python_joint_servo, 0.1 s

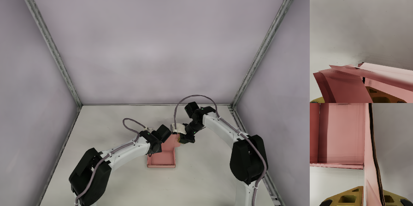R joints 19 116 98 -64 -26 -70, 375 -102 120, -2 46 -89, 100 1 -2, 1. L joints -44 109 82 -46 -24 -48, 348 61 100, 48 10 -87, 14 -99 -4, 7. Camera -73 42 861, 70 -2 -71, -1 -100 1
right.servo_j([0.328, 2.018, 1.704, -1.110, -0.446, -1.222])
right.gripper.move(0.001)
left.servo_j([-0.774, 1.900, 1.434, -0.802, -0.425, -0.841])
left.gripper.move(0.007)

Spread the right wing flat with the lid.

right.servo_j([0.328, 2.018, 1.704, -1.110, -0.447, -1.222])
right.gripper.move(0.000)
left.servo_j([-0.721, 1.789, 1.344, -0.690, -0.298, -0.553])
left.gripper.move(0.006)
